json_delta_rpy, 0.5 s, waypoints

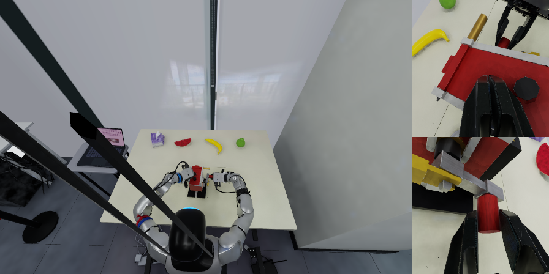R 397 -78 101, 36 77 -52, 87 -7 49, 20. L 363 26 194, 49 -69 -54, -87 -35 -34, 1. Camera -76 -66 1005, 67 3 -74, 1 -100 -3

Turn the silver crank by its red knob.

{"right": {"position": {"x": 1.9, "y": 0.9, "z": 15.3}, "rotation": {"roll": 1.0, "pitch": -0.8, "yaw": 0.0}, "grip": 0.00}, "left": {"position": {"x": -5.4, "y": 6.8, "z": -26.4}, "rotation": {"roll": 2.2, "pitch": 4.9, "yaw": 1.3}, "grip": 0.03}}
